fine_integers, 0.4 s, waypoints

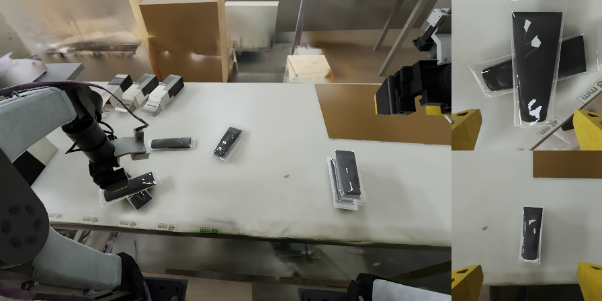R 275 -275 309, 49 0 -87, -1 -100 -1, 72. L 259 333 104, 5 6 -100, -85 -52 -7, 72. Camera -22 3 551, 63 8 -77, 7 -100 -5
27492,-27466,30935,-30341,117,-7874,7154,25854,33257,10419,-26700,15042,-200,7247

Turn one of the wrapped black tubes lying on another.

27718,-27419,31000,-30274,28,-7987,7212,25510,32971,3487,-26592,15219,-214,7166
